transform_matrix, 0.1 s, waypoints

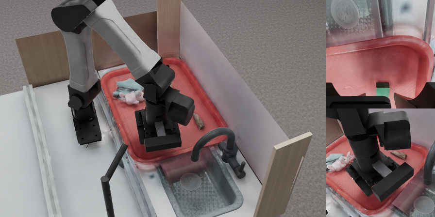R 189 -104 38, 5 15 -99, -99 10 -3, 58. Camera -11 -872 904, 20 68 -71, 96 -28 0
matrix: -0.099 -0.994 0.045 0.189 -0.983 0.105 0.149 -0.104 -0.153 -0.030 -0.988 0.038; gripper: 0.058

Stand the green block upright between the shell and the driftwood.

matrix: -0.117 -0.993 0.009 0.184 -0.976 0.117 0.186 -0.095 -0.186 0.013 -0.983 0.024
